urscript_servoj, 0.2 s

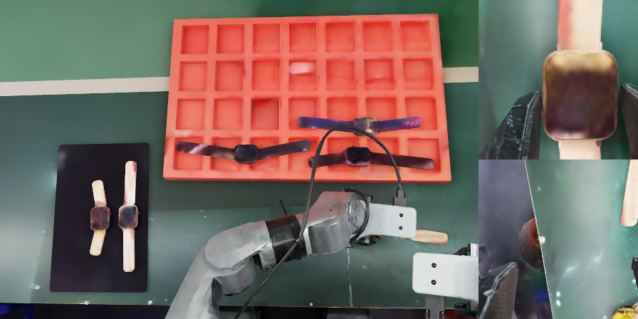R joints -63 -122 57 -48 40 36 67, 143 -230 180, -3 7 -100, 99 -12 -3, 54. L joints -73 -4 -73 31 -26 53 -39, 232 -149 15, -6 -43 -90, -99 12 1, 35. Camera 158 9 845, 24 9 -97, 0 -100 -9
servoj([-1.1076, -2.1304, 1.0000, -0.8351, 0.6937, 0.6213, 1.1694]) # right
rq_move(87) # right
servoj([-1.2755, -0.0693, -1.2687, 0.5336, -0.4535, 0.9323, -0.6724]) # left
rq_move(146) # left

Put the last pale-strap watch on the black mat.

rq_move(85) # right
rq_move(255) # left
